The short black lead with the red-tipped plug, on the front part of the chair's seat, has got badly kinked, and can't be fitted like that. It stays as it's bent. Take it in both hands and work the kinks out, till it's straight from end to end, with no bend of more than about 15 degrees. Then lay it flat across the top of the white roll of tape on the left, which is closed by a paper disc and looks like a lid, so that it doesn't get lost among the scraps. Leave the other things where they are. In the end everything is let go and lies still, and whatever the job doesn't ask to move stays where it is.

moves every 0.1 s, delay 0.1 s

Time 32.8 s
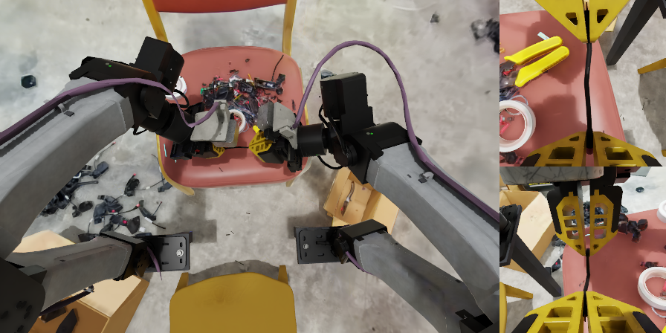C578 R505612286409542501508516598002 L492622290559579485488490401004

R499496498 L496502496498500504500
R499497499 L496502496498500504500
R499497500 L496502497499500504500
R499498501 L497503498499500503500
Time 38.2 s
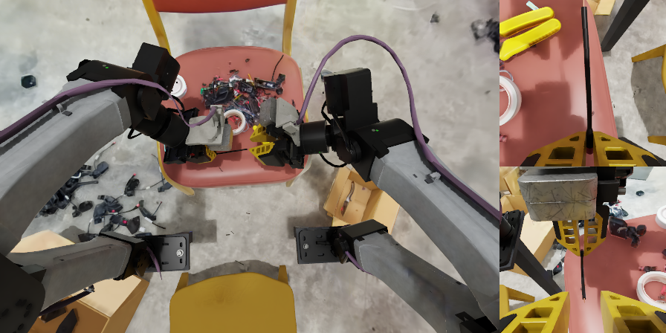C578 R506611286409541501509517598026 L488625288553583483493484402004

R515493499502507501500 L489487524501492501500
R510490498503507501500 L484487528501490505500
R511493498503509501500 L477491533500489508500
R512497502502511500500 L472498531497488512500
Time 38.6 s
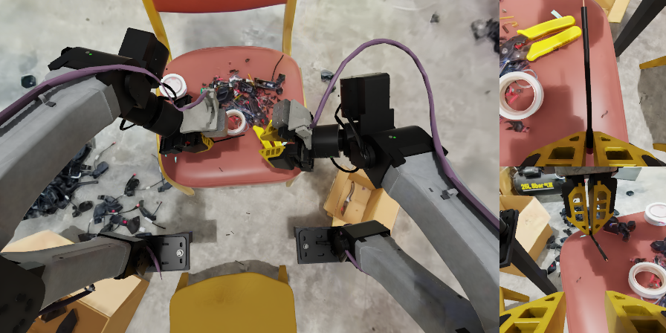C578 R510607286409540509515513598027 L485620296555583490501487401004

R512501504501511500500 L472501528496489513500
R512499507502512500500 L470502529497488514500
R512498509503513500500 L469503530497488514500
R511498509503512500500 L470504528497488513500
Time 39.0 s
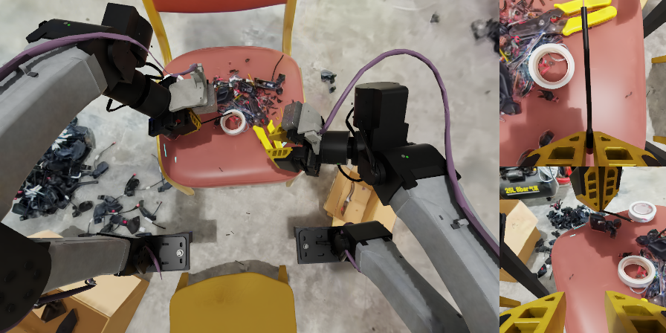C578 R514607286411541520526510596027 L477620305547588494514486402004

R511498511504513500500 L469507530497487514500
R512499513504513500500 L468509531497487515500
R511500512503512500500 L470509529498488514500
R511499514504513500500 L468513531498487514500
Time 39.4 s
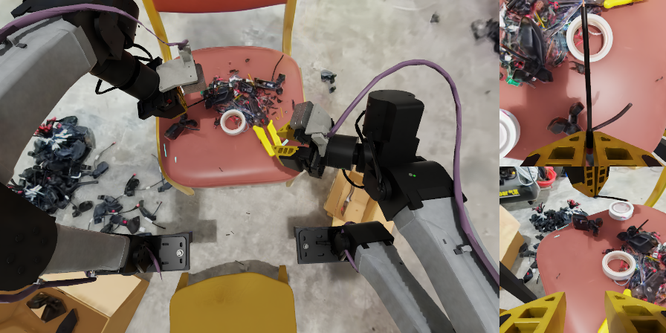C578 R518606288414540532538507592027 L468622315538593498528487405004

R510499516504514500500 L467516531498487515500
R509500515504513500500 L470515531499488514500
R507499513504509500500 L470519531499487514500
R504498510503506501500 L471521530500487514500
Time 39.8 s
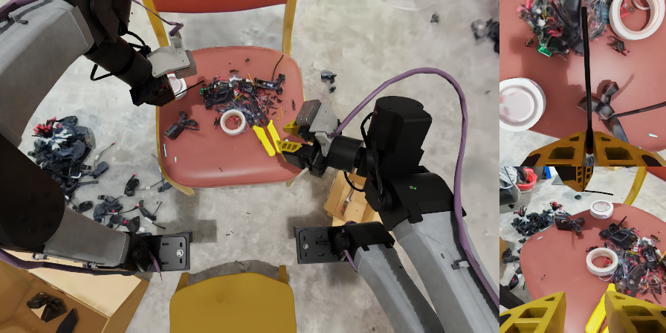C578 R520607290418540542547504588027 L460626322528596499540488409004

R503499507502504501500 L472522530500488513500
R502499506502503501500 L478516524501491511500
R502499505 L481514521501492510500
R501499504 L484513519502493509500
